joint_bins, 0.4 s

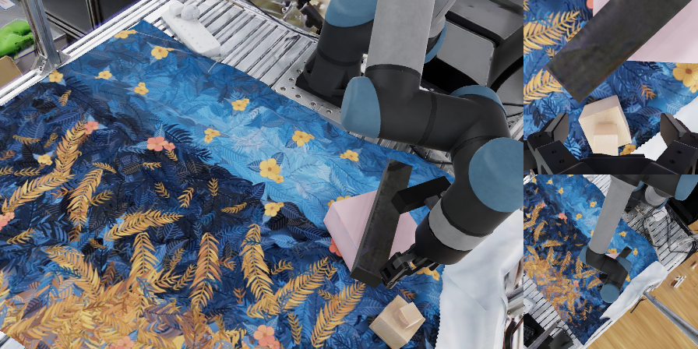R joints -157 -69 103 -124 -90 -212, 480 347 135, 0 0 -100, -82 57 0, 85. Camera 913 215 776, -57 -22 -79, -51 85 13

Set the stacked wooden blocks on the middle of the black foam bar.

132 148 106 130 127 79 254
